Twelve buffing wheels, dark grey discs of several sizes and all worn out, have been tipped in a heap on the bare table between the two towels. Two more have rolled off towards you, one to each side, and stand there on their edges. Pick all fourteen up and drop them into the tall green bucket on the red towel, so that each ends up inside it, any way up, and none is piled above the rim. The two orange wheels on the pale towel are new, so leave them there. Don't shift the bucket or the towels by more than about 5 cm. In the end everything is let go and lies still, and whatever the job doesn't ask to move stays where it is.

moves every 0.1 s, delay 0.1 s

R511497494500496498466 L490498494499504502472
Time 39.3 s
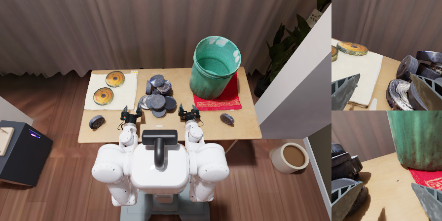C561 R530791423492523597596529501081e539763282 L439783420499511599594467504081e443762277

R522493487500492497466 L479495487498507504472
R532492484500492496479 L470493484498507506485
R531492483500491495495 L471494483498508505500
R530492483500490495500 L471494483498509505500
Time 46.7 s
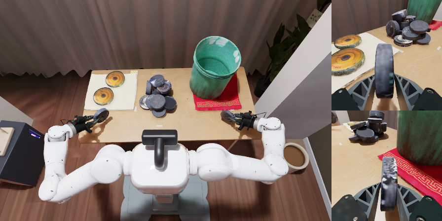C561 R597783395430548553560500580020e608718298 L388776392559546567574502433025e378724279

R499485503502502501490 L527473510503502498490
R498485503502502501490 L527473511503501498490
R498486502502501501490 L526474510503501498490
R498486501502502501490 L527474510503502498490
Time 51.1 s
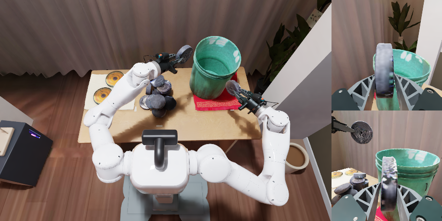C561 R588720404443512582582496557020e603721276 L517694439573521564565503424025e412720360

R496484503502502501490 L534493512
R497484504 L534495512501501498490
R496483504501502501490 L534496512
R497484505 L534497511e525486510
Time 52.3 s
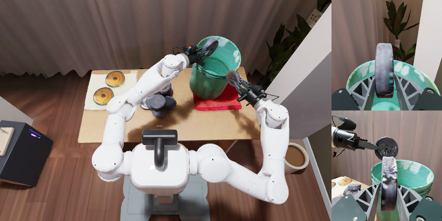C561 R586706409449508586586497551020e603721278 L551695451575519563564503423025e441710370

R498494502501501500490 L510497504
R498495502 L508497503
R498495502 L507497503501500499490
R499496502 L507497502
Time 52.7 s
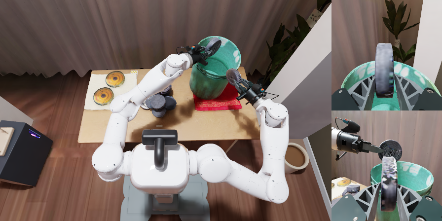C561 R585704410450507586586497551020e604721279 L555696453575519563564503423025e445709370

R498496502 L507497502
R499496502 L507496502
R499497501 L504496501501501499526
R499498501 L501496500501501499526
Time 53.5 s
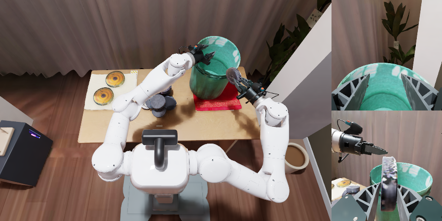C561 R585703410450507586586497551020e604721280 L558695453576518563563504423049e447708370

hold
hold
hold
hold
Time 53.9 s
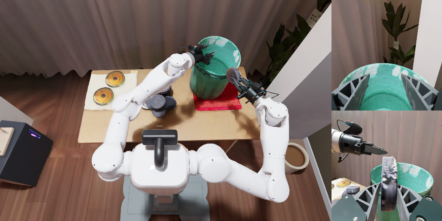C561 R585703411450507586586497551020e604720280 L558695453576517563563504423049e447708370

hold
R499497502500501501490 L488507497499500501531
R498495504 L477514493498500502531
R497493505500501500490 L470518492496499504517
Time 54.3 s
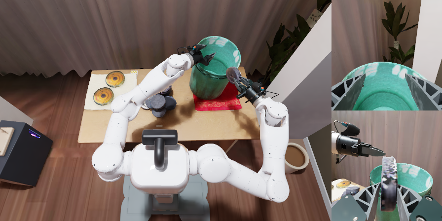C561 R585702411451506587587498550020e604720280 L555697452576518562563504422071e444709370

R498493506 L472517490495500505500
R497492506501501500490 L473515490495500505500
R497493507 L471516491495500506500
R496494508500502500490 L472516491495500506500
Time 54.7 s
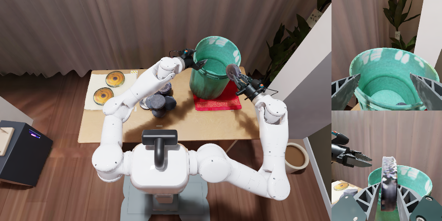C561 R584699414452506588588498548020e605719282 L543704448574529561563503422080e434713369

R497494508 L471515492495500506500
R496494508501501500490 L472516491495500506500
R497494509 L471516491495500506500
R497495509500501501490 L472516491495500505500
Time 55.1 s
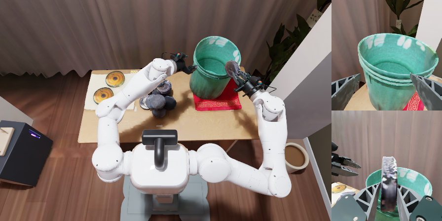C561 R582697417454506589589498546020e607718285 L530712444570542558563503422080e423714366

R498494509 L472515491495500505500e473489495
R498496509501501500490 L472517491495500506500e472485495
R498497510 L469515493496499507500
R497497510500502500490 L471515491495499507500
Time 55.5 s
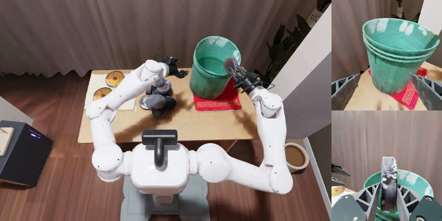C561 R581696421455505589589498545020e608716287 L520718441567550555562501422080e415711364

R498496510 L472515491496500506500e477487492
R496497509501501500490 L472516492496500505500e475484491
R498498510 L469516493496499507500
R498499510500501500490 L471516491495500506500
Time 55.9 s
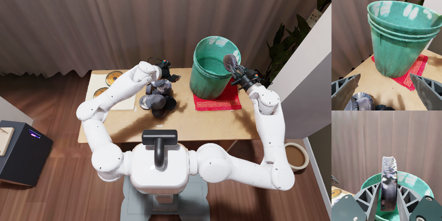C561 R580695425458504590590499543020e609713291 L507726437561561551563501422080e405707361

R498498511500502500490 L472515491495500505500
R498498511 L471516491496499506500e480483489
R498499510501501500490 L472517490496500506500e480480489
R499500510 L470515492496500506500
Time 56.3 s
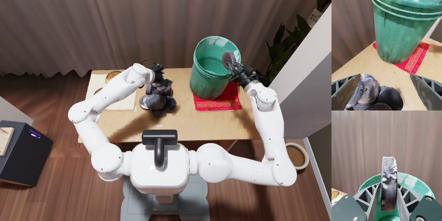C561 R579694429459504591591499541020e610710293 L497733433557567546563500422080e398704357

R498500510501502500490 L470515492496499506500
R498500511 L471516492496499506500
R497500510 L472516491496500505500e485484488
R498500510500501500490 L471516491496500505500e485481487
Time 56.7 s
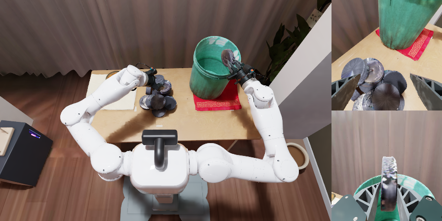C561 R578694433461503592592499539020e611706296 L486740429552575542563500422080e392701352

R498500511500502500490 L469514492496499506500
R498501511501502500490 L471515492496499505500
R498501510 L472516491496500505500
R498502510500501500490 L471516491496500506500e490486489
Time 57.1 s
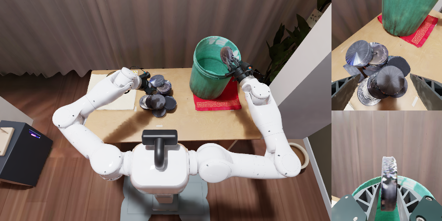C561 R577695438463502593593499537020e612701300 L472747425545581537563500423080e386696347

R498502510501502500490 L471515491496499505500e491483489
R499502506 L482507496498499503500
R499503505 L484507496498500503500
R500501507 L483509495497500504500
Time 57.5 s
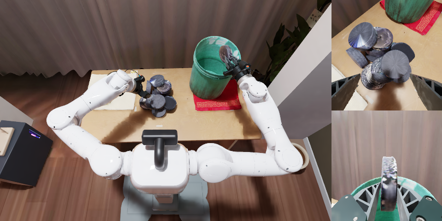C561 R577695441465501594594499535020e612697302 L464752422541585533563500422080e384692344

R500501507500501500490 L481510495497499504500e496488494
R500501504 L490504498e498485497
R500501503 L490502499
R501501503 L491503498
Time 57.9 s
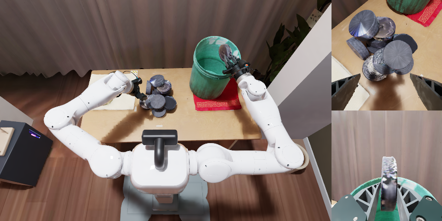C561 R576695443465501594594500535020e612694304 L459755420538587531564500423080e383689342

R501501503 L490504497
R501501503501501500490 L493503498499500501500e500489498
R500501503 L494503499e501487499
R500502502 L493502500
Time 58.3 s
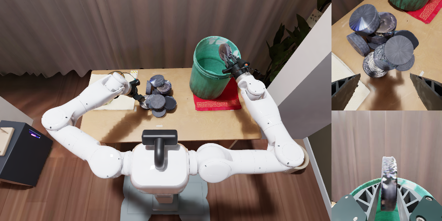C561 R576695444466501594594499534020e612693305 L456757419537588530564499423080e381688340

R500501502 L493502499
R501500503 L494502499
R501500502500500501526 L497500500e501492500
R501500501500501500526 Le502492501
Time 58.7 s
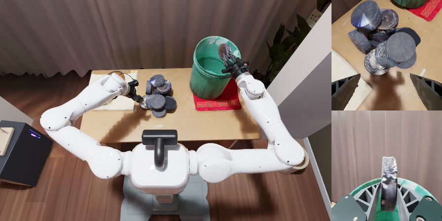C561 R576696445466501594594500534022e612692306 L454758418537588530564499423080e381686339

R501501500500500500521 L499498501
hold
hold
hold
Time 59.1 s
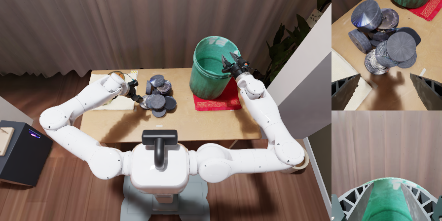C561 R576695445466500594594500534045e612691306 L453758419537588530564500423080e381685339

hold
hold
hold
hold
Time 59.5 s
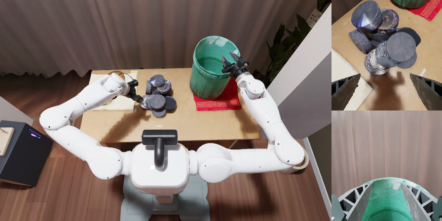C561 R576696445466500594594500534045e612692306 L453758419537588530564500423080e381685339

hold
R495505488502500496500 L501503504506503502471
R490511476503500493500 L502505508512506502471
R488512471506499490500 L503508507513507502484
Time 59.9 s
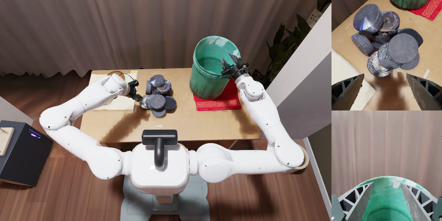C561 R575698442466501594594494534045e612695303 L454758421537586535561506421061e381685339

R489511471508499486500 L502509507513507502500
R489515473507499484500 L503508507513508502500
R489517474507499484500 L501509507513507502500
R489519475507499484500 L502509507513507501500
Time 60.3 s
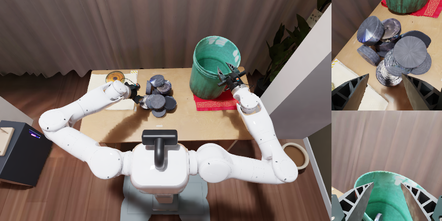C561 R570703431464499593589469534045e610709293 L455760425539578549551526418052e380687337

R489521476508499484500 L502509507513507501500
R489524478507499484500 L501509507513506502500
R490526480506499484500 L502510507513506502500
R490526483507499484500 L502510507513507502500
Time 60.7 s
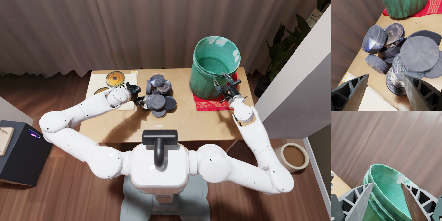C561 R565712421462498593577444530045e607715285 L457762429543567560542544421052e379689336

R490528485507499484500 L501510507512507502500
R489531486505499483500 L502509508512507502500
R490532488505498483500 L502509508513507502500
R490531490506498483500 L502510508513507502500
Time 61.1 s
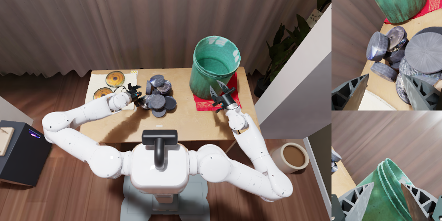C561 R561723415460499592558422525045e606717280 L458764433549555568532561428052e379692337

R492533491506498483500 L502510508513506502500
R491532492505498483500 L502509508513506502500
R492532493505498483500 L503510508513507502500
R491532493506497483500 L503510509513507502500e505515507
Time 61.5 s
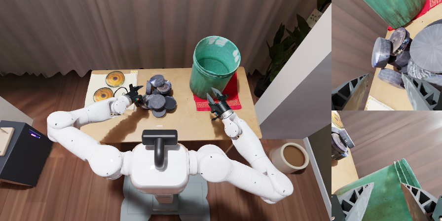C561 R557736412457501590535408518045e606716280 L460766437555541573523576440052e381696340

R491533493505497482500 L503510508513507503500e506516507
R492529495505498484500 L503508508512506502500
R493523496505498487500 L503507507510505501500
R494519496504498489500 L502506505508504501500
